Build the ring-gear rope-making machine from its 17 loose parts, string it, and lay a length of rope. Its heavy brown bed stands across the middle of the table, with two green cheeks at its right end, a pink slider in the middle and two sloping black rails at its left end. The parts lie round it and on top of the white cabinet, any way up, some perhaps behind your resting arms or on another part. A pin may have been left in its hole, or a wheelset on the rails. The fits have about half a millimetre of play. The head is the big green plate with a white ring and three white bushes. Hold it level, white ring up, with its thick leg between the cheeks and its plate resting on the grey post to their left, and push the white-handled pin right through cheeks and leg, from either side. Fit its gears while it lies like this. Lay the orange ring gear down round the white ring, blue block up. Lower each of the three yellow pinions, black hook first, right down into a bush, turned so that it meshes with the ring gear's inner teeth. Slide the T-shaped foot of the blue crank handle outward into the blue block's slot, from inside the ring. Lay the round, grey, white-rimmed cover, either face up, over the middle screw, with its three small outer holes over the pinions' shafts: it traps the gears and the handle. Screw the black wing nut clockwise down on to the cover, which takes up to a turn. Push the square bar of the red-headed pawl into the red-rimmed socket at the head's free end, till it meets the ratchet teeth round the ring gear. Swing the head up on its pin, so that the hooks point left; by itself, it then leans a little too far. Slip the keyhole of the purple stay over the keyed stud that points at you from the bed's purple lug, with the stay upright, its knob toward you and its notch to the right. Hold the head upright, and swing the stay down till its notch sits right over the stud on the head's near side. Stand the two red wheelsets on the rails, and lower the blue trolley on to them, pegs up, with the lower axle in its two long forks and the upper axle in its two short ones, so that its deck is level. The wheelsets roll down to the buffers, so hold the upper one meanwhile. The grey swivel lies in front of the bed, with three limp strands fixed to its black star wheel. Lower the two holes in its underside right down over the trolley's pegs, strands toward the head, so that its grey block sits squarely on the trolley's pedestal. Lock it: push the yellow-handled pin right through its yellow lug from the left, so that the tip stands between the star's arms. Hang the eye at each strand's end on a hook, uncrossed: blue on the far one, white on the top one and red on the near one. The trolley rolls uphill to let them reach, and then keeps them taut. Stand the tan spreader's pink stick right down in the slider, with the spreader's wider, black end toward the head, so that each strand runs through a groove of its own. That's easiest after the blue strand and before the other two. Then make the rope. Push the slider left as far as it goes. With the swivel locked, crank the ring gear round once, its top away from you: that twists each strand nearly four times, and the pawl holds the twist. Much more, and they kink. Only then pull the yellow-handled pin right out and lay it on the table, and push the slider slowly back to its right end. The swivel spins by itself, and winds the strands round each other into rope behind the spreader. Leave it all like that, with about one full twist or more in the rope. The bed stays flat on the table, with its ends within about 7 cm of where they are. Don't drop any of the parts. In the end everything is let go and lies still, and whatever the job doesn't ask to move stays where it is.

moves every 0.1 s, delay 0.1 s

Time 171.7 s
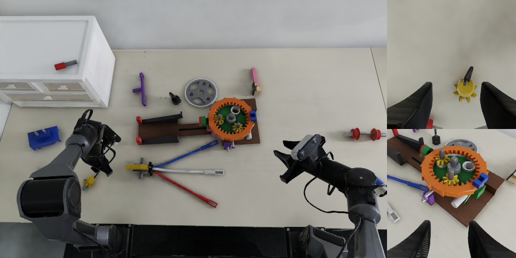C569 R553705315442558557571502571034 L407735308473595483574510434043

L499503489497501496500
L500503490497501497500
L500503491497501497500
L500503491498500497500
L500503490498500497500
